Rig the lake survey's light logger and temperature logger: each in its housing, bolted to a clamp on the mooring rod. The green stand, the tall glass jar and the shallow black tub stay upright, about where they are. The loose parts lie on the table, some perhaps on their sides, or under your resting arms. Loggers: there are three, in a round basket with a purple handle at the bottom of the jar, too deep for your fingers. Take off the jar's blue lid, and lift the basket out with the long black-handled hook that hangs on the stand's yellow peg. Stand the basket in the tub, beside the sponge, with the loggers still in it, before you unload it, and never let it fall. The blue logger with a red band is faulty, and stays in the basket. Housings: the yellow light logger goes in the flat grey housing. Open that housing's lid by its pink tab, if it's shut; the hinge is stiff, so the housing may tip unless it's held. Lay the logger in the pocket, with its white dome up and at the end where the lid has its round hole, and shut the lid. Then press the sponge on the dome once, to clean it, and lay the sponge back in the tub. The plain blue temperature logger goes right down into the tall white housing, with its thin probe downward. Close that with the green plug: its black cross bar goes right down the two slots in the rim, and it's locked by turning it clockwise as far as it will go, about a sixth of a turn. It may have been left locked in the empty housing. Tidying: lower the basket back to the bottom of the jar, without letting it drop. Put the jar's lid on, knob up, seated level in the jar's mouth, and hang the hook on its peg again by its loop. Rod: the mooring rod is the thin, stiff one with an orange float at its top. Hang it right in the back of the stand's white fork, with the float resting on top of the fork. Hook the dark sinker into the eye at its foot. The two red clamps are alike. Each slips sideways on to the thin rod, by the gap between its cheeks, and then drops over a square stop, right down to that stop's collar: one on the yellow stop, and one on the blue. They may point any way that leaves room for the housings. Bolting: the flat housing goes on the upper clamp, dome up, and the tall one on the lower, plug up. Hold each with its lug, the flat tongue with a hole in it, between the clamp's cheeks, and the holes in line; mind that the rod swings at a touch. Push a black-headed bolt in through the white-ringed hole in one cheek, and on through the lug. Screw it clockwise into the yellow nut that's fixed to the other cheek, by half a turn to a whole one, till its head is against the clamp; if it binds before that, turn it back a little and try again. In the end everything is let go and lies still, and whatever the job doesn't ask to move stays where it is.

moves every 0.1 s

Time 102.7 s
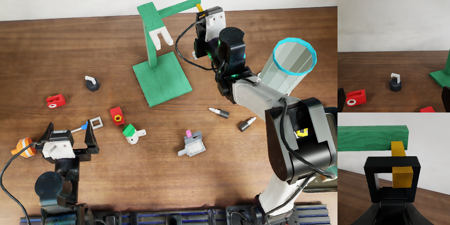C569 R524672384467524591594500534018 L437673308493508599600503507095

R494501496
R494501497
R494501497
R494501498
R494501498
R494500498
R494500498
R494500498
R494500498
R494500498
R494500498
R494500498
R497500500
R499499502
R499499502
R500498504
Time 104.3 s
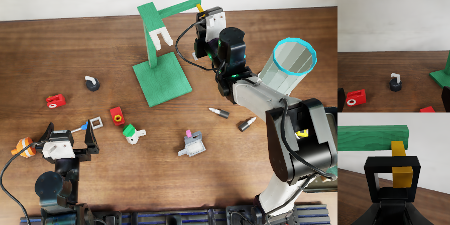C569 R524672383467524591594500534018 L437673308493508599600503507095

R502498506
R503498507
R505497509
R505497509
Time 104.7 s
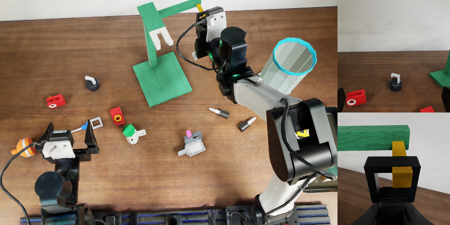C569 R524672383465524590593501536018 L437673308493508599600503507095

R505497509
R505497509
R505497509
R505498509
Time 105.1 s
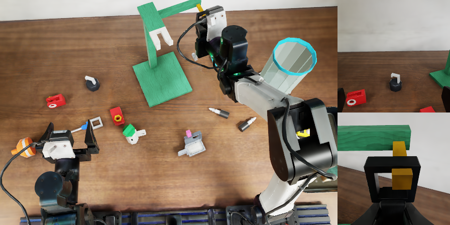C569 R524672384463525590593501537018 L437673308493508599600503507095

R505499508
R505499507501503499490
R506499505501503499490
R506500504501503500490
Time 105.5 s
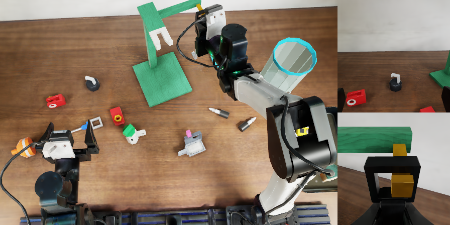C569 R523672385463525589592500538018 L437673308493508599600503507095

R506499503501503500490
R506500503501503500490
R506500502500503500490
R506500502500503500490
